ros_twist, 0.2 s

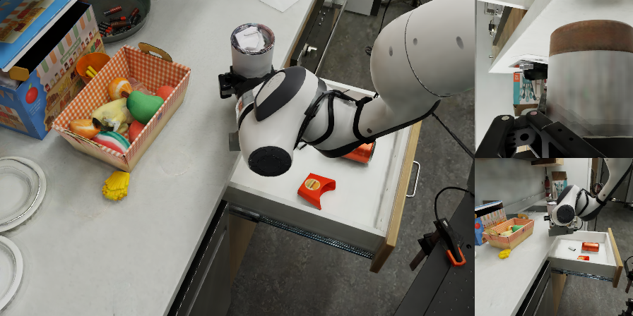R 705 -109 296, 62 -70 -35, 75 67 0, 82. Camera 274 493 1041, 35 -44 -83, -79 -62 0

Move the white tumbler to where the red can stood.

twist: {linear: {x: -0.028, y: 0.060, z: 0.019}, angular: {x: -0.03, y: -0.01, z: 0.03}}
gripper: {position: 0.061}
